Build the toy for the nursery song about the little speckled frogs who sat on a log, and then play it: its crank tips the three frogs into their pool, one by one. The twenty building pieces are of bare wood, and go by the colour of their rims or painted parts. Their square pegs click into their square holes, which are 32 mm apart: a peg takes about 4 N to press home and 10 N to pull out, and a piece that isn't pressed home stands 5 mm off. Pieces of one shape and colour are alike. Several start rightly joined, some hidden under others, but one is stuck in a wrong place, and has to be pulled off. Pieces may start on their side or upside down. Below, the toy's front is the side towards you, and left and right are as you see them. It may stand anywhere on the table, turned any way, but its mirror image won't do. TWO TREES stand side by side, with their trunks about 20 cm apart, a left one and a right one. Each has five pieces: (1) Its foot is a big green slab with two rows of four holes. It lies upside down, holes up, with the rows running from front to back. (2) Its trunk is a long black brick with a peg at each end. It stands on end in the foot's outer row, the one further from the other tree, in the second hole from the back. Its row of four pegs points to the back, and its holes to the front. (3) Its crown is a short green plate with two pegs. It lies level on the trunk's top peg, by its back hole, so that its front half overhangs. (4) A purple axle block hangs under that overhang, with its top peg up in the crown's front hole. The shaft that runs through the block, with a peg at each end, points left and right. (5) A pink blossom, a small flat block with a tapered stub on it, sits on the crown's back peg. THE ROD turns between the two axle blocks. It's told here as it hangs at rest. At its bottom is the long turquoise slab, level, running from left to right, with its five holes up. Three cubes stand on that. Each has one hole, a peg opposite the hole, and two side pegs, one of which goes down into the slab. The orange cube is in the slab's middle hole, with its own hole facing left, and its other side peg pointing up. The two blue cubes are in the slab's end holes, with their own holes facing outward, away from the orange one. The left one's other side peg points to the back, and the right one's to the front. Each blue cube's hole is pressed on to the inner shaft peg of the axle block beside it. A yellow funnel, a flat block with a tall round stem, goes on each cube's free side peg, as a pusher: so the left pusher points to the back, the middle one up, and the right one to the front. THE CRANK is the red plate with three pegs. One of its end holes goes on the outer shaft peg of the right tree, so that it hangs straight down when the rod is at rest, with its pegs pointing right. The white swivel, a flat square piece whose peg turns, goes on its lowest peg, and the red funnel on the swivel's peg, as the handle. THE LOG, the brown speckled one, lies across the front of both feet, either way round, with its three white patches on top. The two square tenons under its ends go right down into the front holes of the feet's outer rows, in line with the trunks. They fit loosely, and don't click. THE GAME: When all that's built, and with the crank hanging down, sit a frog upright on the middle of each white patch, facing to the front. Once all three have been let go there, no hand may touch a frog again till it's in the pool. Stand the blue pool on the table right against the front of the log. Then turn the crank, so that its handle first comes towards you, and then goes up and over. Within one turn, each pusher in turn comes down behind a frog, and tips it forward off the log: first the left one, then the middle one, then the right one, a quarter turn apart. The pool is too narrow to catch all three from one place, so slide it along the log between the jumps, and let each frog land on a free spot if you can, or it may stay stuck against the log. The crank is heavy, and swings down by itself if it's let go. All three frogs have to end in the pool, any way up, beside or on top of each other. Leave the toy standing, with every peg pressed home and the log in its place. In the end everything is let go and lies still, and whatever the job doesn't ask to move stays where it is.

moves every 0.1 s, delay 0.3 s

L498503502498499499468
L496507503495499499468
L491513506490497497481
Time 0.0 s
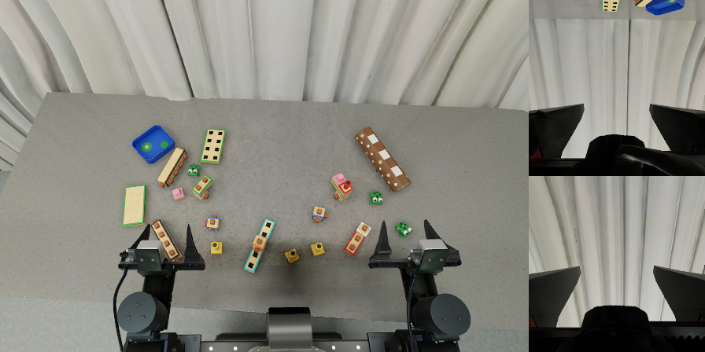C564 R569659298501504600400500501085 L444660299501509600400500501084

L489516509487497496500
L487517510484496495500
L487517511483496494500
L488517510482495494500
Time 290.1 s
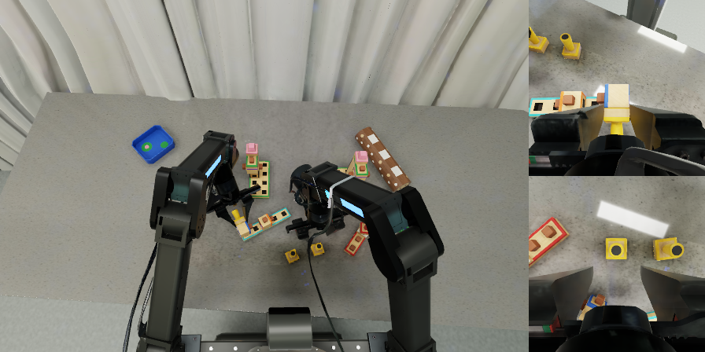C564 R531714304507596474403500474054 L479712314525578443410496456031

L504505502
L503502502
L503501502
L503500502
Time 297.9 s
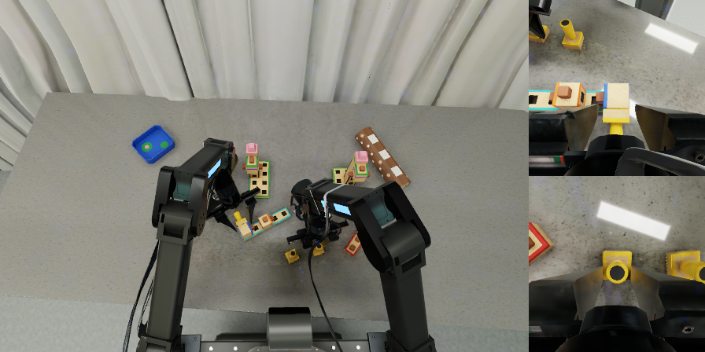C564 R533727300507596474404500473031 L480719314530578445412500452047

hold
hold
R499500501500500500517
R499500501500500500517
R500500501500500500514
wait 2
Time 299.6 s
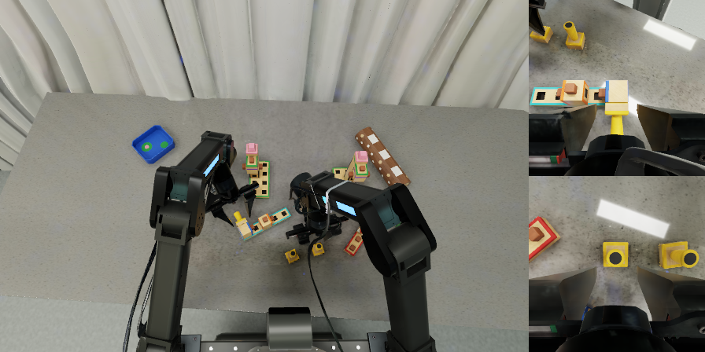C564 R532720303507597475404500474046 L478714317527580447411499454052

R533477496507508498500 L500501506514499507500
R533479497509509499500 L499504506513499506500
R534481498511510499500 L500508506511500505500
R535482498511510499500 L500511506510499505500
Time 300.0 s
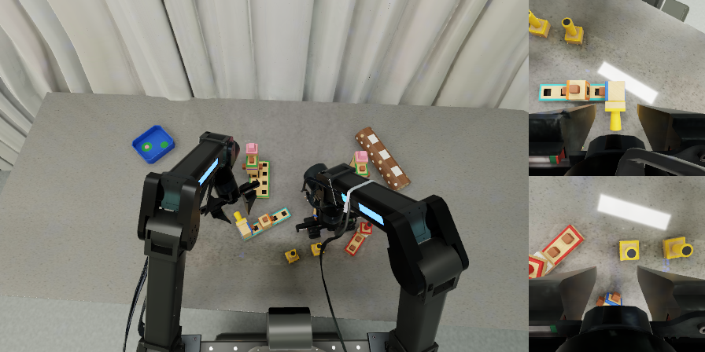C564 R539708303505598480402501481046 L477709317519590461411499454052

R535482498512510499500 L500510506508499504500
R535483498512511499500 L501507506507499502500
R532484498511510499500 L501506505505499501500
R532485498511509499500 L501502505504499501500
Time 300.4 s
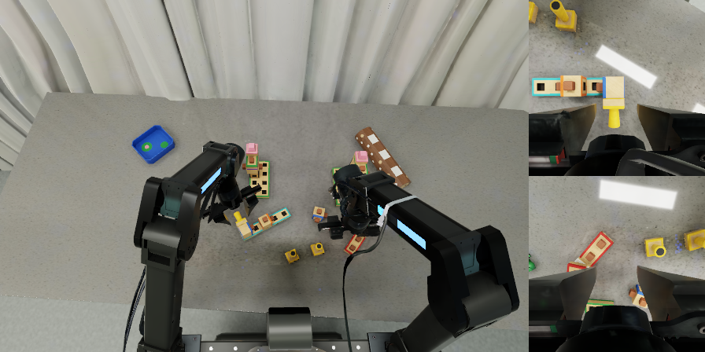C564 R551701301504600491400503494046 L477712317513595471411498455052

R534484498512509499500 L501500505
R534484498512509498500 L500499504
R534484498511509498500 L500499504
R534484497510508499500 L500499504
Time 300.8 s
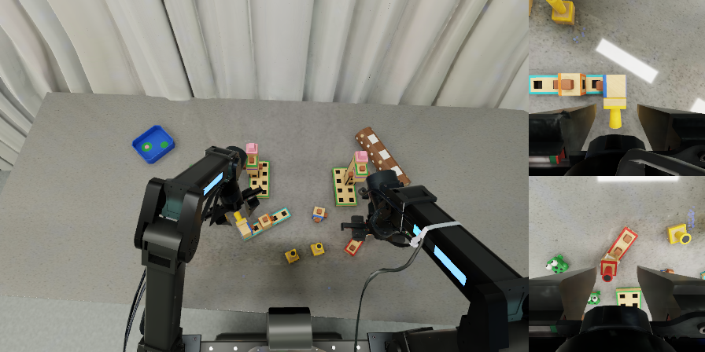C564 R563695299503600504400503508046 L477714317512596475411499454052

R532485497510508499500 L500499504
R522489499508505499500 L500499504
R517491500506503500500 L500499504
R516492500505502500500 L500499503
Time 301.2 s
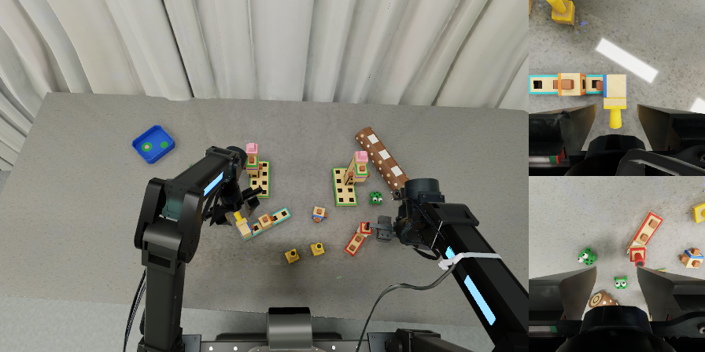C564 R576690298506598516402503522046 L477714317512596475411499454052

R515492500505502500500
R512493500505502500500
R509493501504501500500
R508494501503501500500
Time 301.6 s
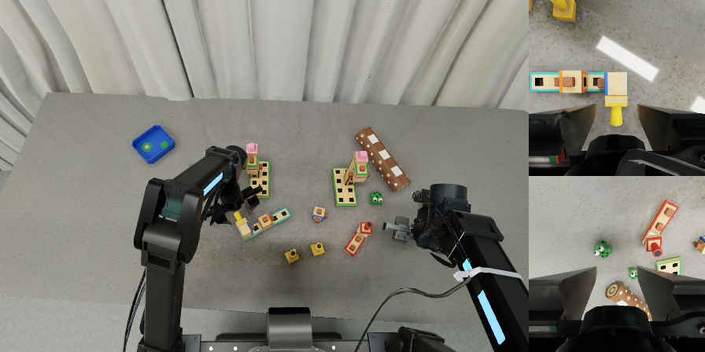C564 R584687297508597522404502527046 L477714318511597476411499454052

R507494502503501500500
R507494502504501500500
R507494502504500500500
R506494502503500500500
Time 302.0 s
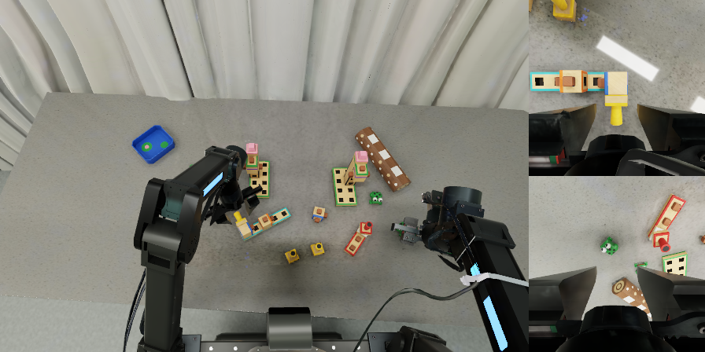C564 R587686296508597524405501530046 L477714318511597477411499454052

R503496502
R501496503
R500496503
R501496503
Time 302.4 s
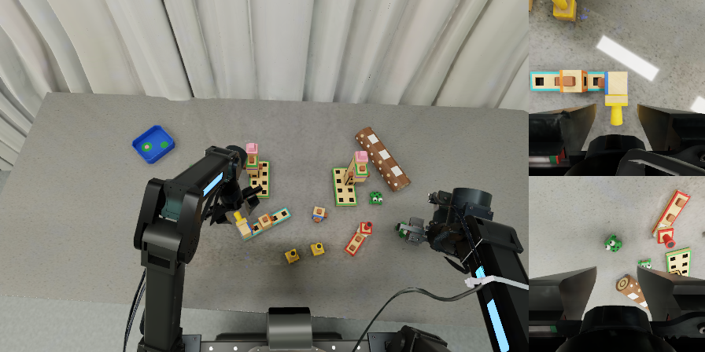C564 R590685296509596525405500531046 L477714318511597477411499454052

R500497502
R500497502
R500497502
R500497502
R500497502
R500498502
R501498502
R501499502
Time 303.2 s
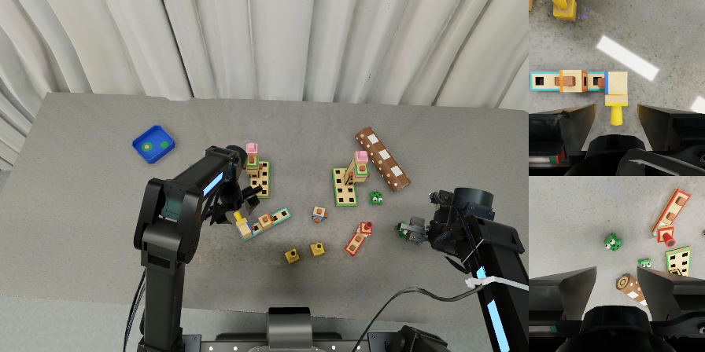C564 R590684296508596526405500531046 L477714318511597477411499454052

hold
hold
hold
L500504499
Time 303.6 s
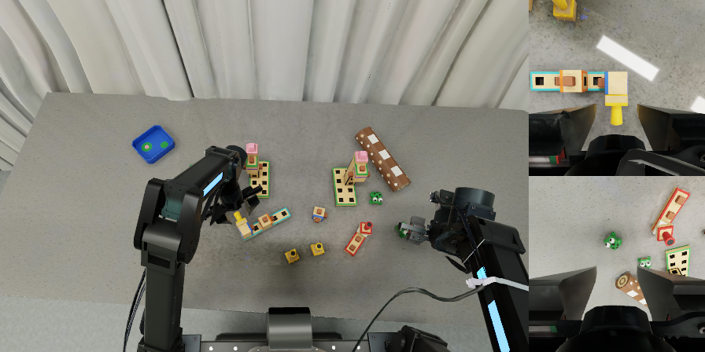C564 R590684296508596527405500531046 L477714318511597477411499454052

L501508498
L501514496
L502517496
L501513497
L501511498499501499500
L501511497
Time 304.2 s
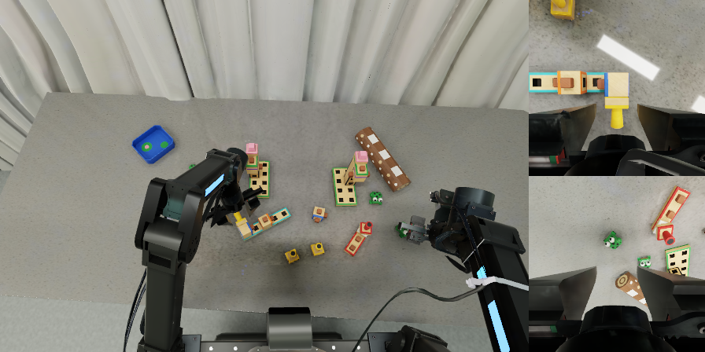C564 R590684296508596527405500531046 L478717318511597477411500454052

L501511496
L502509497
L502509497
L502510496
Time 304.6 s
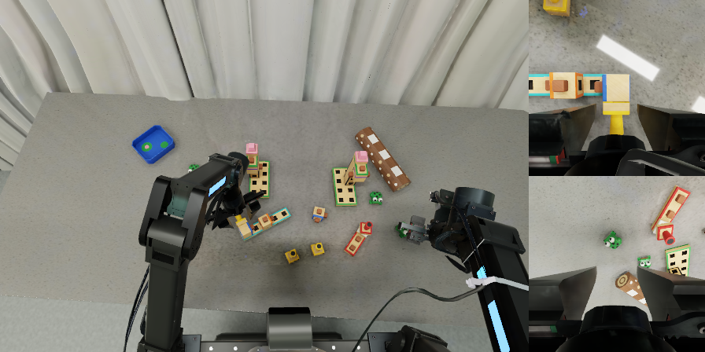C564 R590684296508596527405500531046 L478721317511597477411499454052

L502509496
L501506497
L501504498
L501503498499500500460
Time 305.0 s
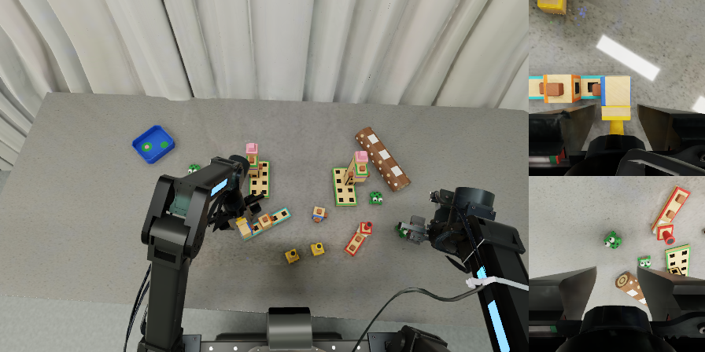C564 R590684296508596527405500531046 L478723316511597477411500454053

L501502498499500500460
L500502498499499500460
L500502498499499500469
L500501498499500500469
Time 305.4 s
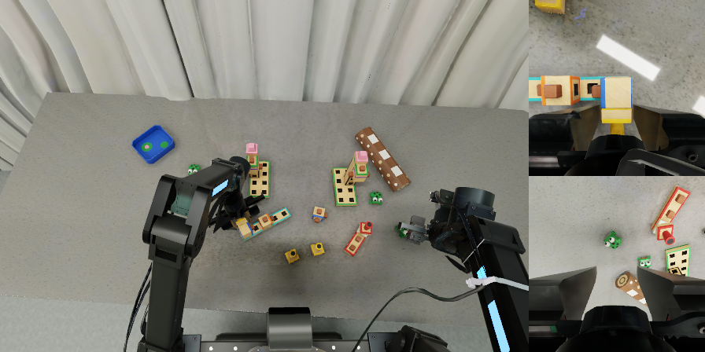C564 R590684296508596527405500531046 L479724316511597477411500455036

L500501498499500499469
L500502498
L500502498
L501501498
L501501498
L500502498
L500502498
L501501498
L501501498
L500502498
L500502498
L501501498
L501501498
L501502498
L501502498
L500501498
L500501498
L501502498
L501501498
L500501498
L500501498
L501501498
L501502498
L501502498
L501501498
L500501498
L500502498
L501502498
L501501498
L500501498
L500502498
L500503498
L500503499500500500490
L500505499
L499508499
L499508499
L499508499
L498510500500500501490
L497511500501501502490
L496513501
L495515502502501503490
L500500500500500500490
hold
L500502499
L500502500
L500502500500500500517
L500502500500500500517
L500502500500500500515
L499502498
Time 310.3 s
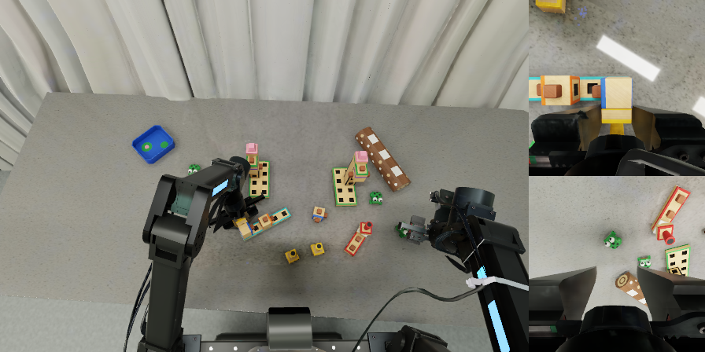C564 R590684296508596527405500531046 L479724316512597477411500454032

L499501498
hold
hold
R494502500499499500507 L499493501
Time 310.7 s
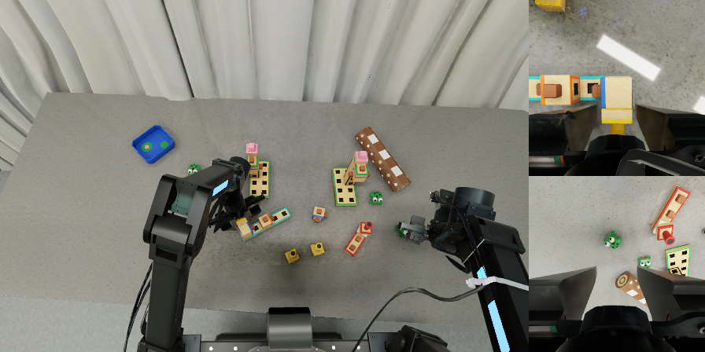C564 R590684296508596527405500531046 L479725316512597477411500454047

R489504501498498500507 L498485503
R477509503495496500500 L497479504
R469513504493494499500 L497477505
R476511502494496499500 L497483503
R477510502493496499500 L499488498499501500460
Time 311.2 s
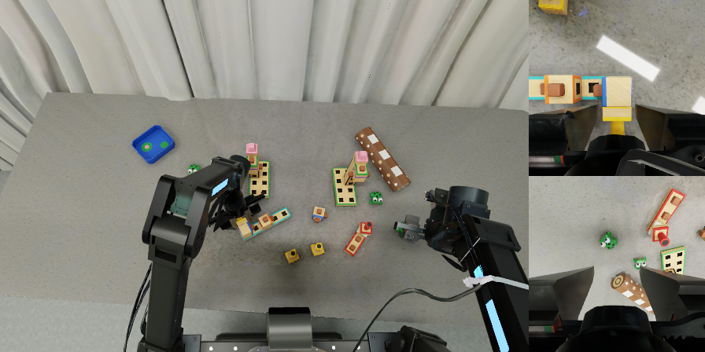C564 R587685297507596526404500528052 L479722317511597477411500454047

R472512504491494499500 L501490495499501500460
R469513504490492500500 L502490495500501500472
R470513503490492500500 L504492492500500500476
R469513503489491499500 L505495488500500500476
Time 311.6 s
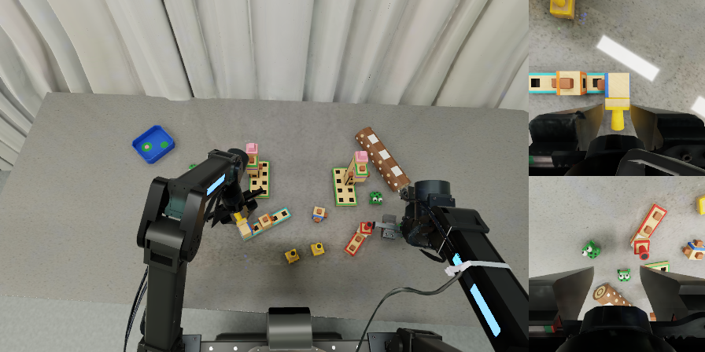C564 R576689299506598519402502519053 L478717318511597477411499454032

R473512502490493499500 L505497490500500500476
R473513502490492499500 L506498492
R470514502489491499500 L506498492
R473512501490492499500 L506498492
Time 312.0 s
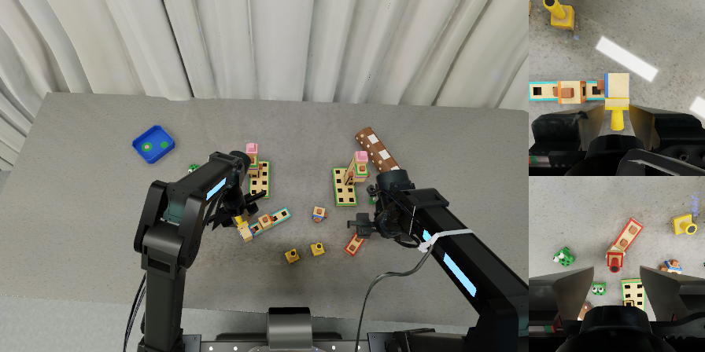C564 R564694301504600507400503507053 L479715314511597476411499454031

R473513500490492500500 L504498497
R470514500489492500500 L502499500
R471514499490492500500
R472515498490492499500
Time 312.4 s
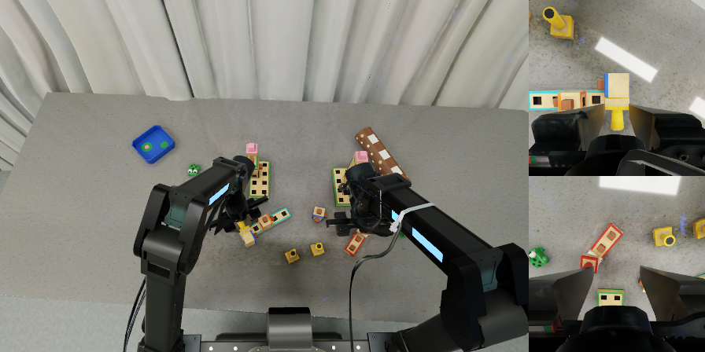C564 R553699303504600496400504495053 L481715311510597476411498454031

R474516499490493499500
R476515498491493499500
R484510496493496499500
R488509495494496499500
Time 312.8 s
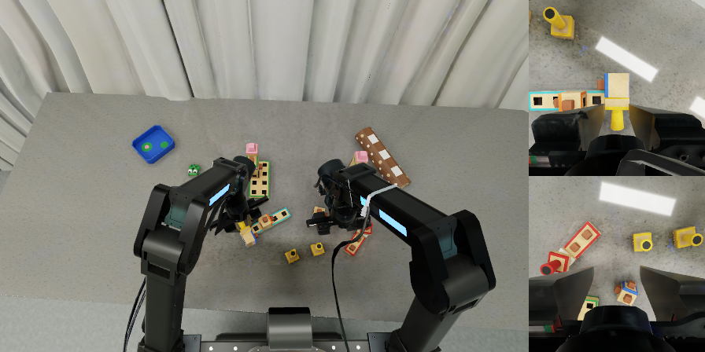C564 R542704305505599486401503484053 L481715311510597477411499454031

R490510495494497499500
R491510495495497499500
R493509495496498499500
R495507495496498499500
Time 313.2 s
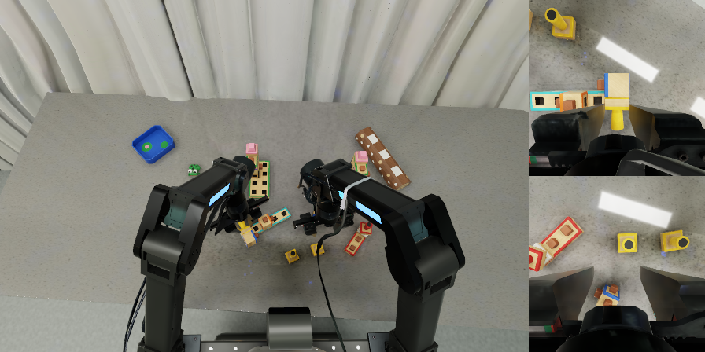C564 R535708306506598480403502478053 L481714311511597477411499454031

R496506495496498499500
R498506495497498499500
R499507494497499499500
R500508494497499499500
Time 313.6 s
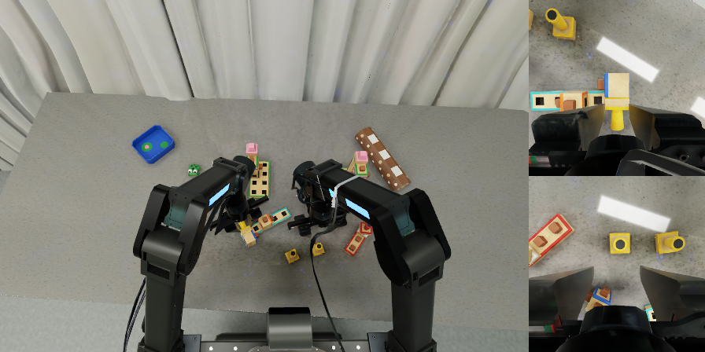C564 R532711306507597477403501476053 L481714311511597477411499454031

R500507494
R500504495
R500502495
R501502495
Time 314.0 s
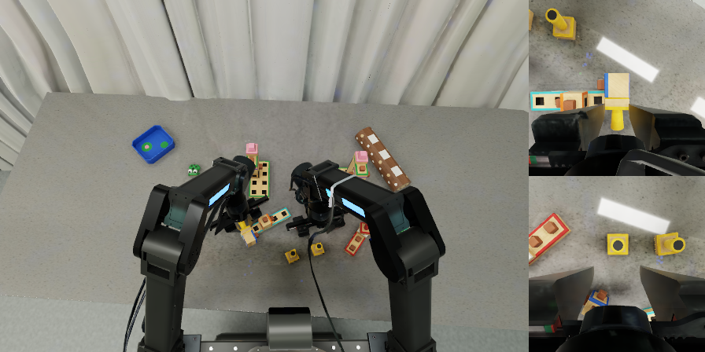C564 R532713305507597476403501475053 L481714311511597477411499454031

R501502495
R501502495
R501502495
R501502495
R501501496
R501500497
R501500497
R501500497
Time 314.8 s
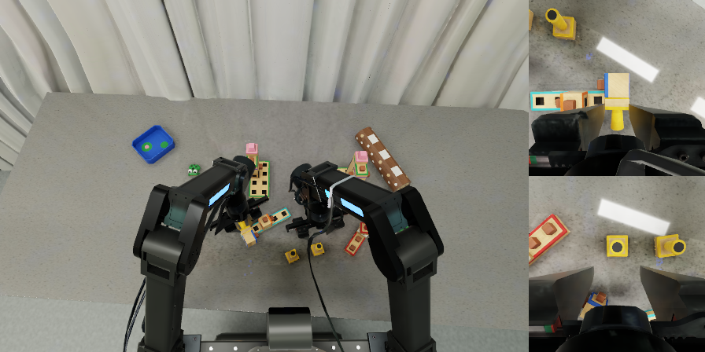C564 R531714305507597475403501474053 L481714311511597477411499454031

R501500497
R500500498
hold
hold
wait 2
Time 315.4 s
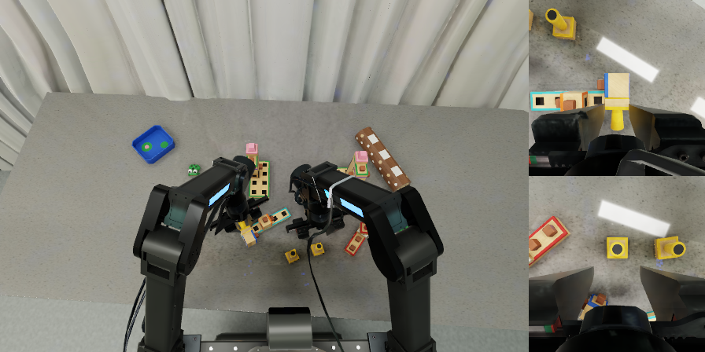C564 R532714304508596474403501474053 L481714311511597477411499454031

L500499500
L500497501
L499497503
L498497504501500500490
L496499507502499500490
L495500508503500501490
L497500507
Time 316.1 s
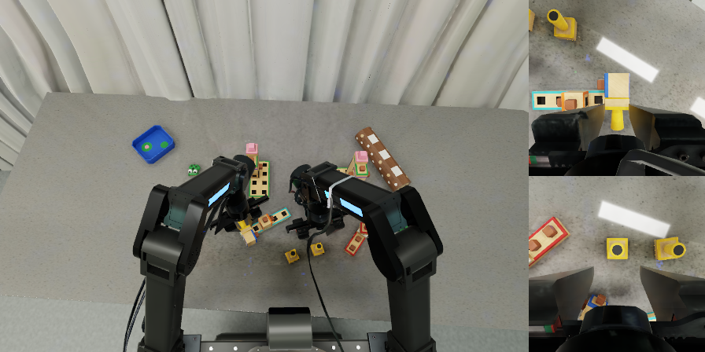C564 R532714304508596474403501474053 L481714312511597477411499454031

L497500508503500501490
L496501509
L496501509503500500490
L496502507
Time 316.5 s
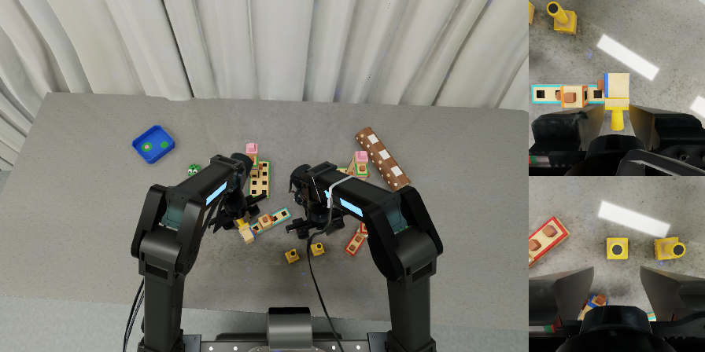C564 R532714304508596474403501474053 L480713313511597479412499453031

L497502506502501501490
L497502505
L498502504
L498502503
